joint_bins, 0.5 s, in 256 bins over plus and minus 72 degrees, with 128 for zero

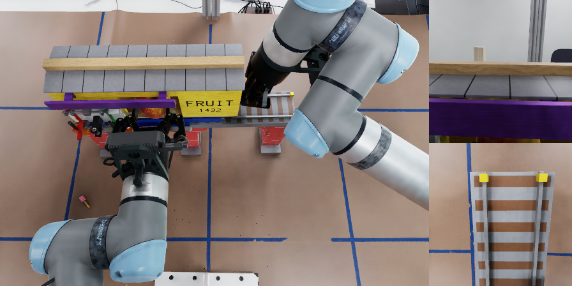R joints 46 -48 100 -93 127 -209, 508 -98 239, -1 26 -97, -100 -2 0, 21. L joints -9 -119 -115 -87 -20 -84, 459 106 295, 97 5 -24, 5 -100 0, 64. Camera 188 -17 806, 35 -1 -94, -1 -100 1

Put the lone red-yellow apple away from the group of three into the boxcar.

128 128 128 128 128 128 0 128 128 129 124 128 130 223
